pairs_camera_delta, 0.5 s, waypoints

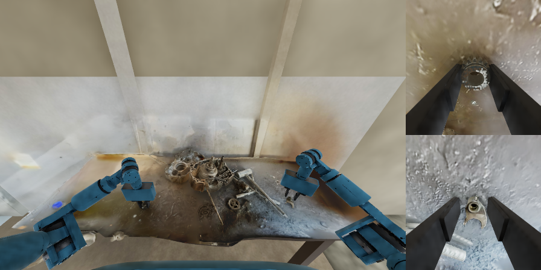R 500 347 728, -1 86 50, 85 27 -46, 36. L -318 383 699, 0 87 49, 100 -1 0, 33. Base. Camera 697, 0 -87 -49

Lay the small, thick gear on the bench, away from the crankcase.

R: position x=+0 y=+11 z=+6 rotation rx=-0.1 ry=+0.0 rz=-0.2 grip=-1 | L: grip=-7 | base forward=+0 left=+0 turn_left=+0.0
